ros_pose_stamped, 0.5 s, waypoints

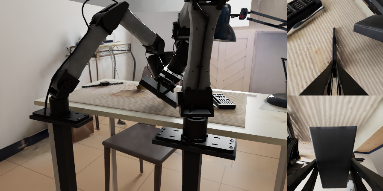R 199 -71 72, 0 47 -88, -99 -10 -6, 71. L 324 -62 21, -30 -55 -78, -91 42 6, 11. Camera -556 -332 279, 88 39 -27, 41 -91 0
right_pose: {position: {x: 0.1995, y: -0.0707, z: 0.0724}, orientation: {x: -0.726, y: 0.644, z: 0.160, w: 0.180}}
right_gripper: {position: 0.0709}
left_pose: {position: {x: 0.3243, y: -0.0621, z: 0.0209}, orientation: {x: 0.517, y: -0.790, z: 0.155, w: 0.291}}
left_gripper: {position: 0.0106}

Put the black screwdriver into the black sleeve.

right_pose: {position: {x: 0.1998, y: -0.0713, z: 0.0721}, orientation: {x: -0.729, y: 0.640, z: 0.159, w: 0.180}}
right_gripper: {position: 0.0301}
left_pose: {position: {x: 0.3140, y: 0.0100, z: 0.0909}, orientation: {x: 0.577, y: -0.773, z: 0.139, w: 0.222}}
left_gripper: {position: 0.0000}
